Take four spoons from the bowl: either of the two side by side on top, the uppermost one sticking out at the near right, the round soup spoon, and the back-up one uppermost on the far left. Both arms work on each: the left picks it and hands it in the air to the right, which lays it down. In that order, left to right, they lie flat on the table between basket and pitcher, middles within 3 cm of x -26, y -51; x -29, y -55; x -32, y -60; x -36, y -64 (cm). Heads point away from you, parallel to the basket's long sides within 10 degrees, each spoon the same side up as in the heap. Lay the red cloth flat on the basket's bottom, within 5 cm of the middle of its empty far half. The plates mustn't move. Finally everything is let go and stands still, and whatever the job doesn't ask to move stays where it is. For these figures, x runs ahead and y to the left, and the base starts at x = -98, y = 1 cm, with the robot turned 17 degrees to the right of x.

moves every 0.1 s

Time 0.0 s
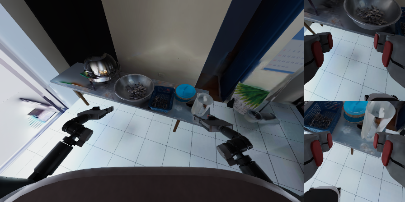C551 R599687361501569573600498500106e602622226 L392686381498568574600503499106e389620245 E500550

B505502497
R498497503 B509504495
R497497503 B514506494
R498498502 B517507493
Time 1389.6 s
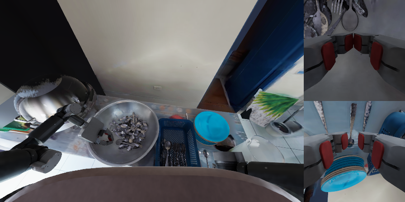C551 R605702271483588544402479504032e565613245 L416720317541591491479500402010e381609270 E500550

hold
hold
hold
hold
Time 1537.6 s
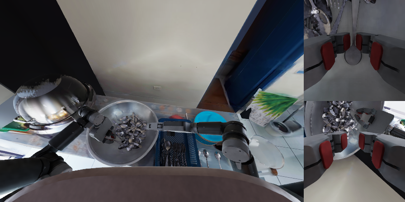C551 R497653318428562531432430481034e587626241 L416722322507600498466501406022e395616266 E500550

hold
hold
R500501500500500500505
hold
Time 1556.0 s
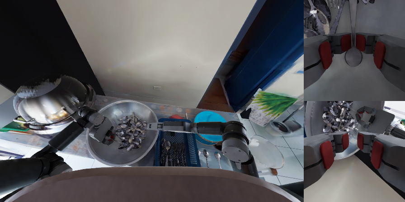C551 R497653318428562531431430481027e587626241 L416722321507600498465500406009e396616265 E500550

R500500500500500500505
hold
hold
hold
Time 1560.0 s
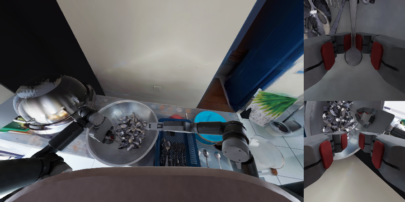C551 R497653318428562531432430481031e587626241 L416722321507600498466500406017e396616265 E500550

hold
hold
hold
hold
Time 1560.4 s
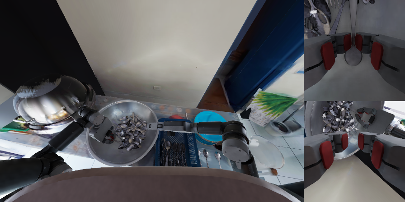C551 R497653318428562531432430481029e587626241 L416722321507600498466500406017e396616265 E500550

hold
R500501500500500500507
hold
hold
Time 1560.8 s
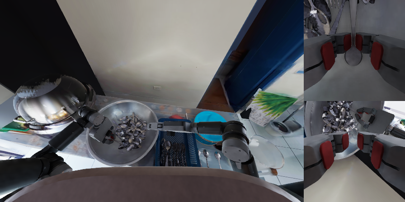C551 R497653318428562531432430481030e587626241 L416722321507600498466500406017e396616265 E500550

R500500500500500500506
hold
hold
hold
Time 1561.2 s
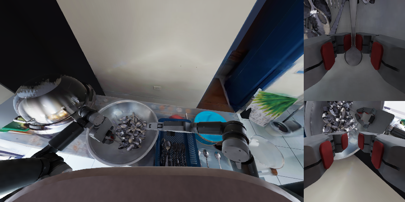C551 R497653318428562531432430481033e587626241 L416722321507600498466500406017e396616265 E500550

R500500500500500500505
hold
hold
hold
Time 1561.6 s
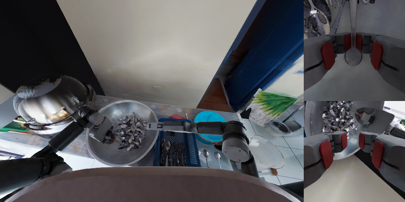C551 R497653318428562531432430481032e587626241 L416722321507600498466500406017e396616265 E500550

hold
hold
hold
hold
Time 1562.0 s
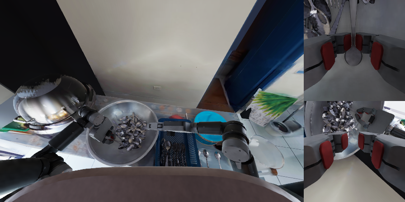C551 R497653318428562531432430481030e587626241 L416722321507600498466500406017e396616265 E500550

hold
R501500500500500500506
hold
hold
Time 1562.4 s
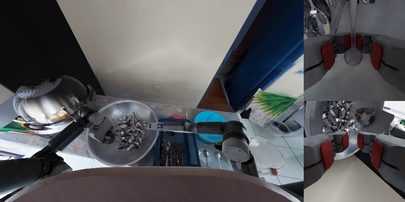C551 R497653318428562531432430481027e587626241 L416722321507600498466500406017e396616265 E500550

R500500500500500500505
hold
hold
hold
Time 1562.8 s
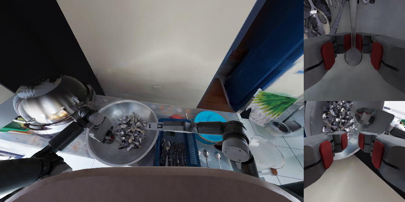C551 R497653318428562531432430481033e587626241 L416722321507600498466500406017e396616265 E500550

hold
hold
hold
R500501500500500500505 L501500499
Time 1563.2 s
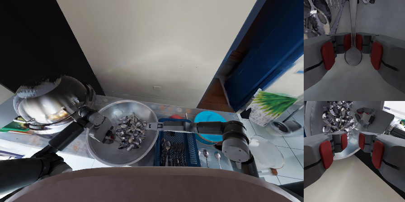C551 R497653318428562531432430481033e587626241 L416722321506600498466500406017e396616265 E500550

L502500499
L503501500
R500500500500500500507 L502501500
hold
